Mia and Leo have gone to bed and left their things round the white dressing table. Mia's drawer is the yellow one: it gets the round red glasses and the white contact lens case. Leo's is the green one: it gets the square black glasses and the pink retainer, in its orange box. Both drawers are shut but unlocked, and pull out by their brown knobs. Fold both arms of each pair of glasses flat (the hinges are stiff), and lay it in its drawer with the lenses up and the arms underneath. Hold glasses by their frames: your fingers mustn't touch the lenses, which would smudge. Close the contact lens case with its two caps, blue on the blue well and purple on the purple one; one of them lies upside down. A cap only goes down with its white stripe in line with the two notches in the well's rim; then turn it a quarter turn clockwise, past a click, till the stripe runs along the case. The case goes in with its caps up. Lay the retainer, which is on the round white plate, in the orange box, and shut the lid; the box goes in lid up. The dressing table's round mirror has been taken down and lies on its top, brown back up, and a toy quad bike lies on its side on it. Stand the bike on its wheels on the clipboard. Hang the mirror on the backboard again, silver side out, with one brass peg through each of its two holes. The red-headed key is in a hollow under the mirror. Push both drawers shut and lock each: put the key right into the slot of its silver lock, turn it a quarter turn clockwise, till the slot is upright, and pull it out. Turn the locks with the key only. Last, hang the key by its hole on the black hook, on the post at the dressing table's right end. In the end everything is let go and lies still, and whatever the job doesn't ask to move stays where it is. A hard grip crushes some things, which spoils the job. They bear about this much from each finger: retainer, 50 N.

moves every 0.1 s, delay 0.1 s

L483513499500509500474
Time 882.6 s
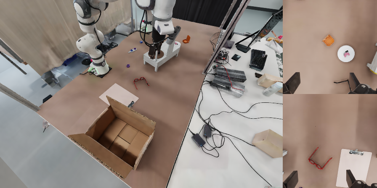C554 R521610402494600506450503413089e426558461 L643592632503600497457499410088e544550701

L467526499500519500474
L449539498500528499478
L435547499500533499488
L425551502499536498500
L420554505499539498500
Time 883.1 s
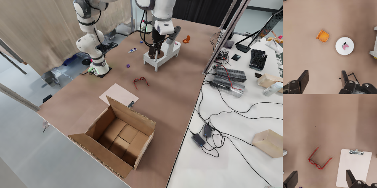C554 R521610402494600506450503413089e426558461 L631603630501600498434499425063e537548704

L418556507498540497500
L418558507498540497500
L419558507498540497500
L421558507498541497500
L422557506498541498500
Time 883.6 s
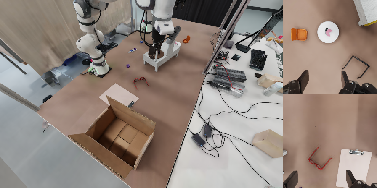C554 R521610402494600506450503413089e426558461 L603624630499600499406499467063e519547715

L424556505497541498500
L425556504497541498500
L426555504497540498500
L426555504497540498500
L427554503497541498500
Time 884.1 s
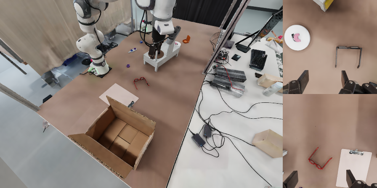C554 R521610402494600506450503413089e426558461 L575646630498600500402498519063e510550726

L427553503497541498500
L428553503497541498500
L429553502497541498500
L429553502498541499500
L430553501498541499500
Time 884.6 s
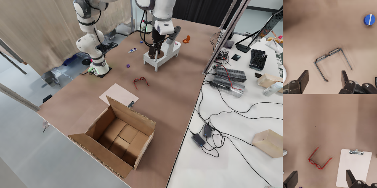C554 R521610402494600506450503413089e426558461 L548667631499600500425499566063e510551733

L430554500498540500500
L430556498499540500500
L430557498500540500500
L437552497501536501500
L443547497501532501500
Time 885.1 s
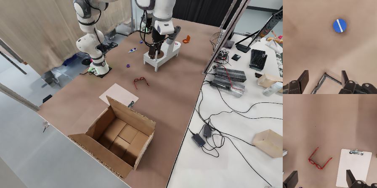C554 R521610402494600506450503413089e426558461 L522686632501600499467501594063e515549727

L451541496501528502500
L454538496501526501500
L468526496501518501500
L480515495500511501500
L490506494500505501500
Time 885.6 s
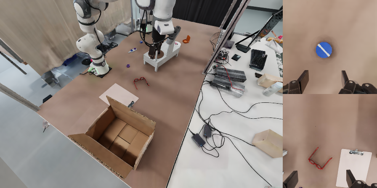C554 R521610402494600506450503413089e426558461 L506700632501600501497500600063e518547710

L496501494499503501500
L497499495
L498499495
L498499497
L499500498
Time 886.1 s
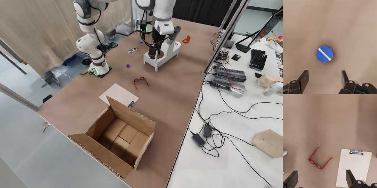C554 R521610402494600506450503413089e426558461 L504701631500600500500500600063e518547707

hold
hold
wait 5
L491513499
L481527498
L478536498
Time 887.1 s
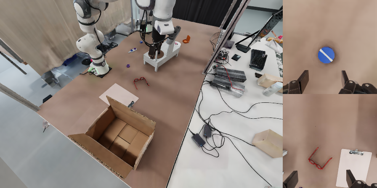C554 R521610402494600506450503413089e426558461 L504701630500600499502501600063e519548704

L478541500
L485538499502497501500
L492534498502497501500
L497523497502497501500
L498513497501497501500
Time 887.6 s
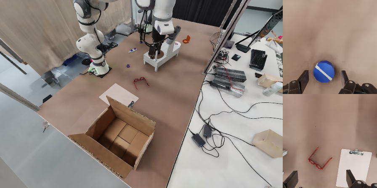C554 R521610402494600506450503413089e426558461 L498714631501600499503501600063e522551687

L497505497501497501500
L497500498
L498498499
L499498500
L499498500499498500460
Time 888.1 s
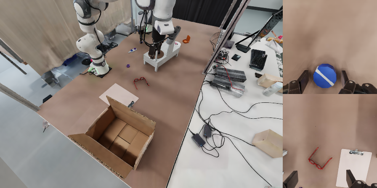C554 R521610402494600506450503413089e426558461 L498717630500600501502499600063e523553681

L499498501499499500460
L499498501500499499460
L499498501500500499460
L500498501500500499460
L501498501500501499460
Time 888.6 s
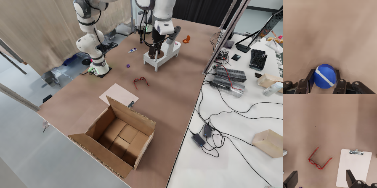C554 R521610402494600506450503413089e426558461 L497716630500600501500499600040e523553681

L502499501500501499460
L502499501
L502499500
L502499500
L502499500
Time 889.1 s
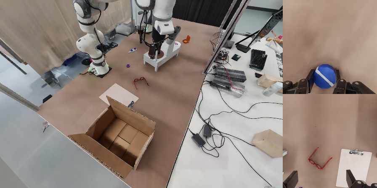C554 R521610402494600506450503413089e426558461 L497716630500600500501500600040e523553681

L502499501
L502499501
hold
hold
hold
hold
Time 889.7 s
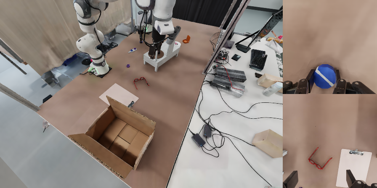C554 R521610402494600506450503413089e426558461 L498716630500600500501500600040e522552683

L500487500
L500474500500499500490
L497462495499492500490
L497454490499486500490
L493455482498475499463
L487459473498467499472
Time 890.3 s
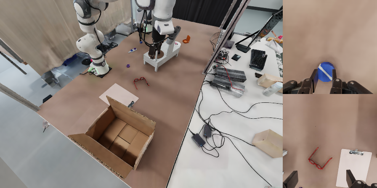C554 R521610402494600506450503413089e426558461 L495707629500600501489499599024e519549692

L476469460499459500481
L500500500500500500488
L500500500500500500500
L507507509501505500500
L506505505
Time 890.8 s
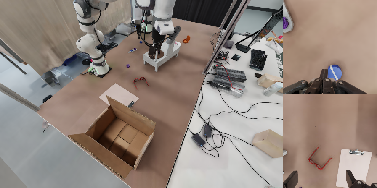C554 R521610402494600506450503413089e426558461 L492698623502600499465501594001e517548701

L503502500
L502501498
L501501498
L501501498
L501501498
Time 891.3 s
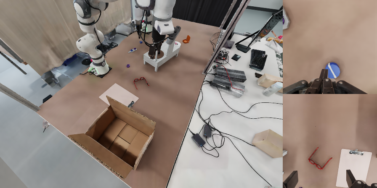C554 R521610402494600506450503413089e426558461 L493698624503600500466501594001e517548701

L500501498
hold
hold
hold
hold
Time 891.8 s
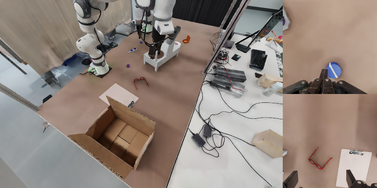C554 R521610402494600506450503413089e426558461 L493699624502600499467501594001e517548701

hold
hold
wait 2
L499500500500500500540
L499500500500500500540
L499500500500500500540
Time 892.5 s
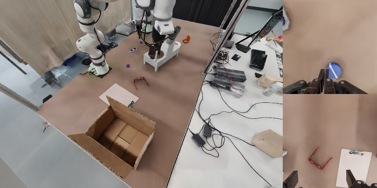C554 R521610402494600506450503413089e426558461 L493699624502600499467502594009e517548701

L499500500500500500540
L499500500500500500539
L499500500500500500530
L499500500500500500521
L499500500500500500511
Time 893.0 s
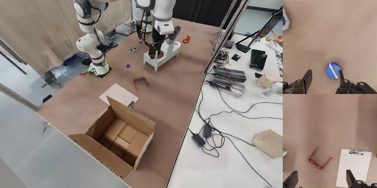C554 R521610402494600506450503413089e426558461 L493699624502600499467502594056e517548701

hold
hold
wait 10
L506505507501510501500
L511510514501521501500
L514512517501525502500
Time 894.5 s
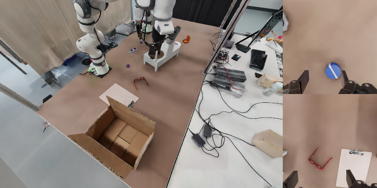C554 R521610402494600506450503413089e426558461 L493699624502600499472501596062e517548701

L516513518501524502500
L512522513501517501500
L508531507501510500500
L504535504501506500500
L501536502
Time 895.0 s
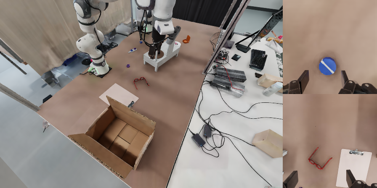C554 R521610402494600506450503413089e426558461 L497705629502600499495501600062e518549698

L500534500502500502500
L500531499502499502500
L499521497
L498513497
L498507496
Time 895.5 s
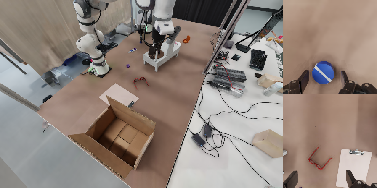C554 R521610402494600506450503413089e426558461 L498715630500600500496500600062e523552684

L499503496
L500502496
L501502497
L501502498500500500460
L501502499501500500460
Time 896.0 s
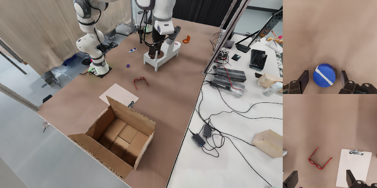C554 R521610402494600506450503413089e426558461 L497715629500600500496500600060e523553682

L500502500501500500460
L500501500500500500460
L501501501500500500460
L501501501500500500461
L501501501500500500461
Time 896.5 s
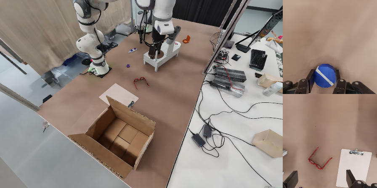C554 R521610402494600506450503413089e426558461 L497716629500600500496500600040e524553681

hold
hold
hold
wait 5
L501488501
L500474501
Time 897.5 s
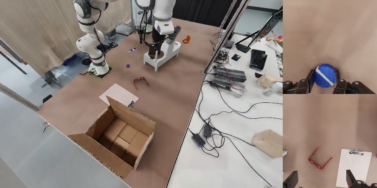C554 R521610402494600506450503413089e426558461 L497716629500600500496500600040e523553682

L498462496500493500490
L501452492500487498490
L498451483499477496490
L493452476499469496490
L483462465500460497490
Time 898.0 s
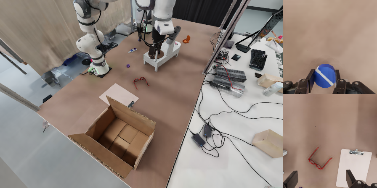C554 R521610402494600506450503413089e426558461 L493707626497600501482498598040e520550691

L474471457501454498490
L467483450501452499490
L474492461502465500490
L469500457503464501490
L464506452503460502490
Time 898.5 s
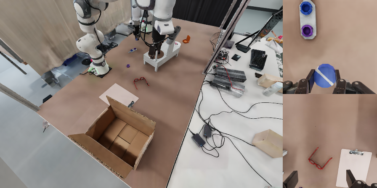C554 R521610402494600506450503413089e426558461 L484695610501600498432502573040e519550690

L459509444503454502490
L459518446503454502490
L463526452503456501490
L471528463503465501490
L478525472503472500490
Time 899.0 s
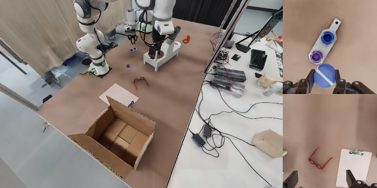C554 R521610402494600506450503413089e426558461 L471700592500600499404500526040e521558671

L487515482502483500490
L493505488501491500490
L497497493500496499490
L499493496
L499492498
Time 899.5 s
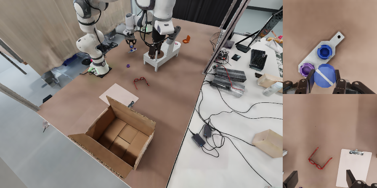C554 R521610402494600506450503413089e426558461 L467707587499600501400499508040e520565661

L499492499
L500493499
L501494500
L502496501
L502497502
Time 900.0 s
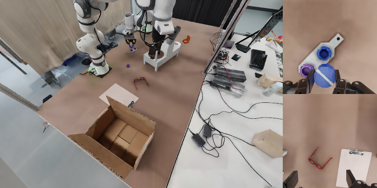C554 R521610402494600506450503413089e426558461 L466706586500600501400500507040e519565661

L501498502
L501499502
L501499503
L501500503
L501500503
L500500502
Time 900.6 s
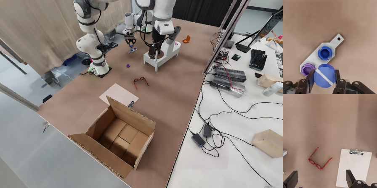C554 R521610402494600506450503413089e426558461 L467705586500600500400500507040e519564662

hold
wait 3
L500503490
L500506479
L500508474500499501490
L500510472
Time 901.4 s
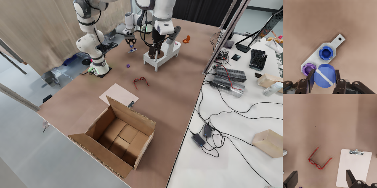C554 R521610402494600506450503413089e426558461 L467704585500600500400500507040e519565662

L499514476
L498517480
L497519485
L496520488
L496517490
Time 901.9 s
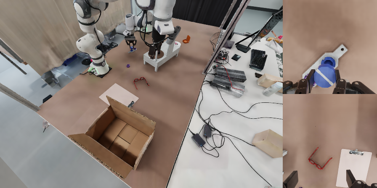C554 R521610402494600506450503413089e426558461 L468706580500600500400500505040e520567659

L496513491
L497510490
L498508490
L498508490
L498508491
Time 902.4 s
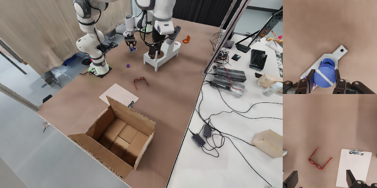C554 R521610402494600506450503413089e426558461 L467708580500600500400500506040e519569657

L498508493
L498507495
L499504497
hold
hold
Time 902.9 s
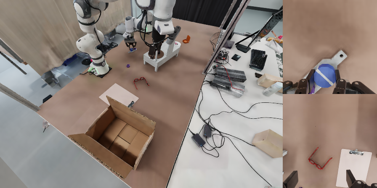C554 R521610402494600506450503413089e426558461 L467711578499600500400499506040e519571655

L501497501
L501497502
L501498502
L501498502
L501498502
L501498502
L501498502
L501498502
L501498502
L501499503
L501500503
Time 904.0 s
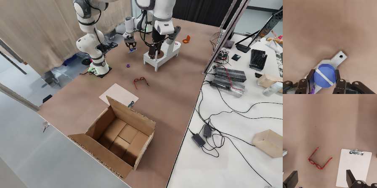C554 R521610402494600506450503413089e426558461 L467711577500600501400500507040e519571655

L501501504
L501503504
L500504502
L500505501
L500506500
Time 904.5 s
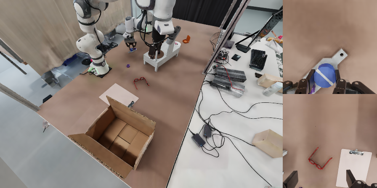C554 R521610402494600506450503413089e426558461 L467711578500600501400500507040e519571655

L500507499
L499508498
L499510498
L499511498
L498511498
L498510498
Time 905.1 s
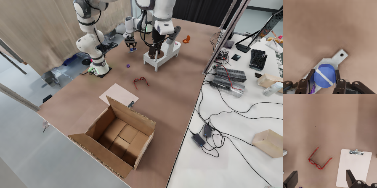C554 R521610402494600506450503413089e426558461 L467711579501600501400501507040e519571655

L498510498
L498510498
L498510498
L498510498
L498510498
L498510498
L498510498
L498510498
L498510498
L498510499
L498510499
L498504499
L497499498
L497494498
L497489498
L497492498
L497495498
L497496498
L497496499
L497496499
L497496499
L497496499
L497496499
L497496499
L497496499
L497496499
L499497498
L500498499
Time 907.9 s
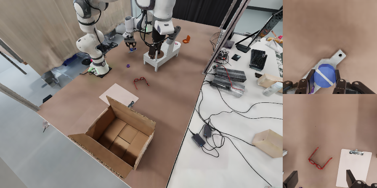C554 R521610402494600506450503413089e426558461 L467710578500600500400500507040e519571655

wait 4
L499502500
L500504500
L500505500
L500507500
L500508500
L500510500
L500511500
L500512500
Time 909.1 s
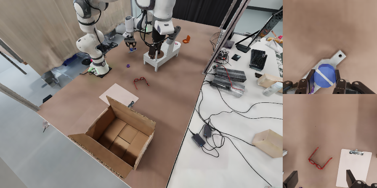C554 R521610402494600506450503413089e426558461 L467710578499600500400499506040e519570655

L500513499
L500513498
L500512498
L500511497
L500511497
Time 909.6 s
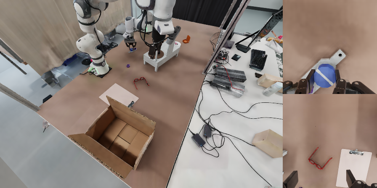C554 R521610402494600506450503413089e426558461 L466711579499600501400499506040e519571655

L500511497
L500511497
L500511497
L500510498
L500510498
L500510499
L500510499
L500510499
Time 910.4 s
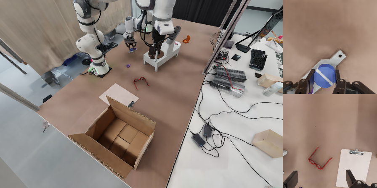C554 R521610402494600506450503413089e426558461 L466711578499600501400499506040e519571655

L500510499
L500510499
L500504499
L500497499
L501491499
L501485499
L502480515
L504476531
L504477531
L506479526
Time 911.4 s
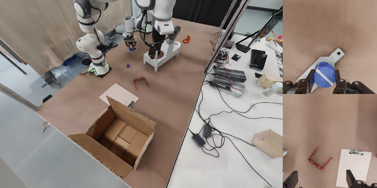C554 R521610402494600506450503413089e426558461 L466710579499600500400499506040e519570655

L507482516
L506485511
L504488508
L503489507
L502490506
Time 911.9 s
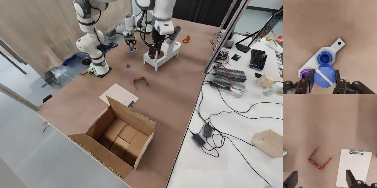C554 R521610402494600506450503413089e426558461 L467707584500600501400500506040e519566660

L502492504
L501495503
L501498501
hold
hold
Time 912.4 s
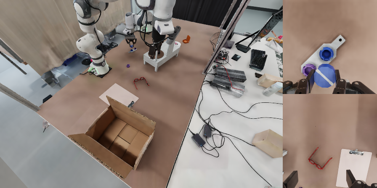C554 R521610402494600506450503413089e426558461 L468705586500600500400500506040e520564662

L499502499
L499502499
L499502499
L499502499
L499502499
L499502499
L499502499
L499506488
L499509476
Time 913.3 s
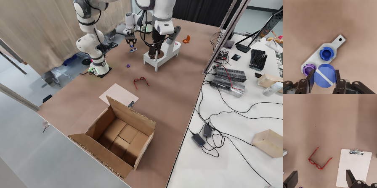C554 R521610402494600506450503413089e426558461 L468705586500600500400500507040e520564662

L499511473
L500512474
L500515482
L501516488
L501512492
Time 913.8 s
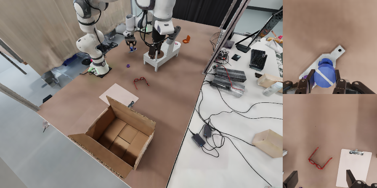C554 R521610402494600506450503413089e426558461 L467708580497600501400497506040e520568658

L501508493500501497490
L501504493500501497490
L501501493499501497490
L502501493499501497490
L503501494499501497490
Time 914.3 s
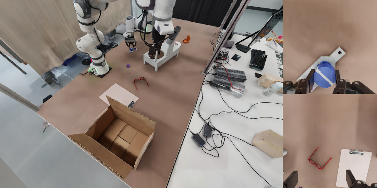C554 R521610402494600506450503413089e426558461 L467710579497600502400497506040e520570655

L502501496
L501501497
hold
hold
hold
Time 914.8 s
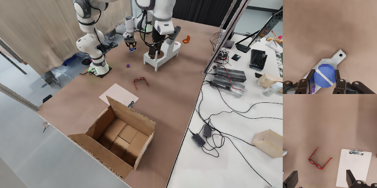C554 R521610402494600506450503413089e426558461 L467710578499600501400499508040e519571655

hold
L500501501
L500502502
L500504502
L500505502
